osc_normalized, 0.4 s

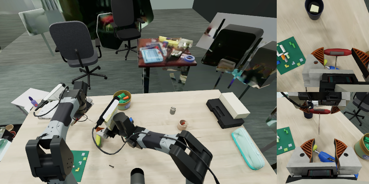R 353 174 169, 53 75 -39, 84 -51 16, 60. L 412 302 177, 31 29 -91, 85 -52 12, 84. Camera -69 -7 831, 70 -3 -71, -6 -100 -1

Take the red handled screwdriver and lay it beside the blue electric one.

[-0.002, -0.002, -0.003, -0.002, -0.002, 0.003, -0.10, -0.003, -0.007, -0.002, 0.003, 0.006, -0.001, 0.20]
